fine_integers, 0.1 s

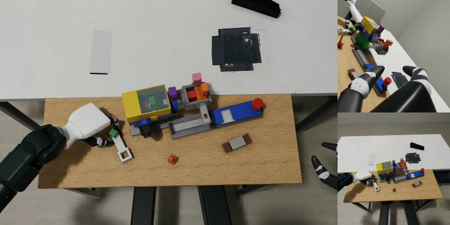R 335 -297 230, 56 83 -5, 67 -42 61, 28, tips 8 72 188, 24 121 186, 7 87 132, -14 98 127, -34 112 121. L 411 203 28, -16 -51 -85, 91 -41 8, 34, tips 10 99 185, 0 139 196, 15 94 146, 37 102 140, 57 114 131. Camera 180 39 1017, 29 0 -96, 1 -100 0
33470,-29739,22971,-14542,-15470,-20023,2826,788,7171,18802,2379,12051,18622,706,8724,13166,-1445,9813,12694,-3377,11207,12094,41070,20334,2751,22954,14462,-5930,3438,1022,9871,18455,29,13922,19568,1520,9406,14601,3702,10193,13958,5709,11356,13138

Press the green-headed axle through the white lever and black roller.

33463,-29750,22972,-14544,-15474,-20021,3418,781,7202,18796,2376,12040,18619,706,8724,13164,-1439,9816,12678,-3375,11208,12090,41214,20866,3598,22964,14456,-5935,4135,1032,9925,18418,40,13855,19560,1520,9406,14601,3702,10193,13958,5710,11357,13141
